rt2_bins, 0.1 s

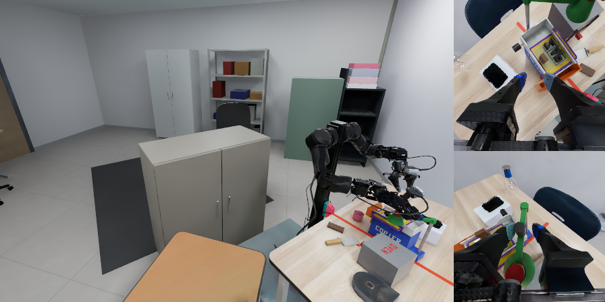R 438 -22 237, 58 65 -49, 74 -68 -2, 30. L 333 137 239, 47 -44 -77, -69 -73 0, 33. Camera 590 -1112 843, -76 52 -39, 56 83 0

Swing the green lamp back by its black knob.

0 135 125 128 129 128 132 173 128 128 128 128 128 128 163
